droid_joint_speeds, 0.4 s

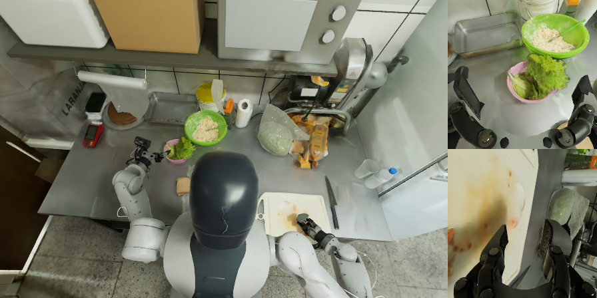R joints 9 47 -41 -112 -128 16 -47, 189 -396 75, 69 58 -44, 42 18 89, 46. L joints 83 -83 -123 -127 50 -33 -62, 457 344 255, 93 -27 -26, -28 -96 -2, 121. Camera -81 -15 1167, 51 3 -86, 7 -100 1

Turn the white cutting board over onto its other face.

[0.24, 0.85, -0.54, 0.41, 0.13, 0.99, -0.09, 0.63, 0.00, 0.00, 0.00, 0.00, 0.00, 0.00, 0.00, 0.00]
